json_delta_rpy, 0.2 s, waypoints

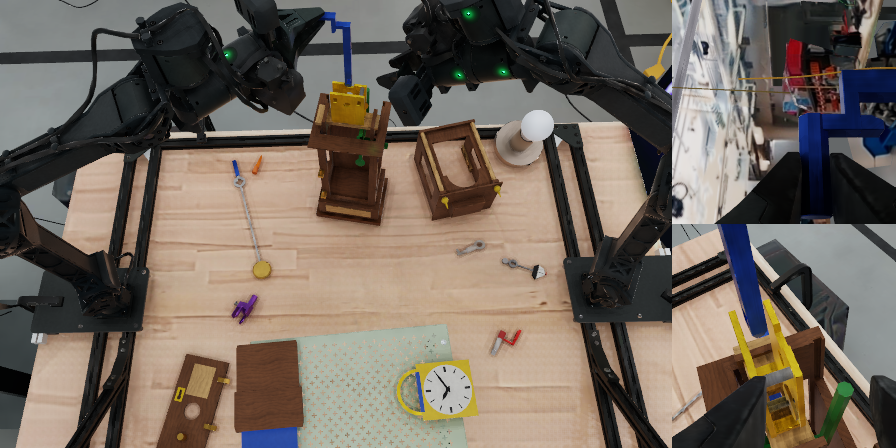R 210 -60 417, 39 72 -58, 85 -52 -8, 34. L 216 40 514, 60 -80 0, 0 -1 -100, 10. Camera -287 1 1009, 41 3 -91, -1 -100 -4

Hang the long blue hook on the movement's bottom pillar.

{"right": {"position": {"x": 0.1, "y": 0.1, "z": -0.1}, "grip": 0.42}, "left": {"position": {"x": 0.9, "y": 0.2, "z": -8.8}, "rotation": {"roll": 0.1, "pitch": 0.0, "yaw": -0.3}, "grip": 0.00}}
